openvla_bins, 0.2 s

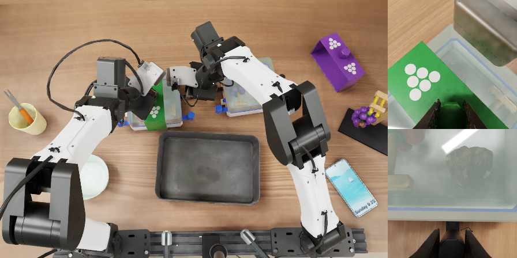R -14 -101 934, -46 32 83, -9 -94 32, 18. L -112 -95 871, 41 -23 89, 77 60 -20, 22. Camera 902, -1 -30 -95

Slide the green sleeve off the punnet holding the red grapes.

129 120 115 132 123 130 12 128 122 118 131 117 126 28
